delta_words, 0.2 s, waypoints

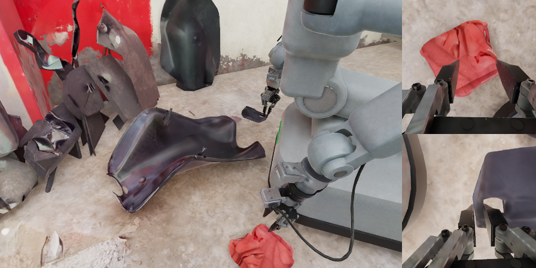R 325 721 1114, -10 99 -13, -87 -2 50, 13. L 192 657 455, -30 95 8, -12 -12 98, 45. Camera 849, 0 60 80, 100 0 0

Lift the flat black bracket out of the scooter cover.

R right 23 down 19 away 22 cw 7 tipright 1 close 13 L right 0 tipaway 0 open 1
